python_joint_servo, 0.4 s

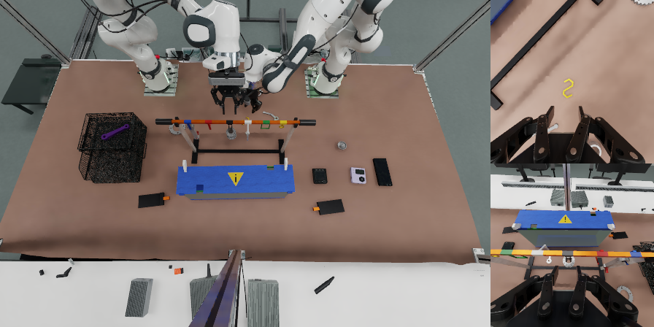R joints 11 2 49 -116 -38 129 79, 409 -38 341, 53 0 -85, 1 -100 0, 44. L joints -26 17 -38 -136 34 151 -48, 221 51 83, 12 -4 -99, -72 -69 -6, 57. Camera 868 27 1050, -31 0 -95, -1 100 0
right.servo_j([0.185, 0.032, 0.857, -2.026, -0.665, 2.251, 1.385])
right.gripper.move(0.044)
left.servo_j([-0.460, 0.304, -0.655, -2.376, 0.585, 2.639, -0.829])
left.gripper.move(0.057)

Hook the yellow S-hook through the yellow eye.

left.servo_j([-0.397, 0.420, -0.694, -2.270, 0.491, 2.547, -0.633])
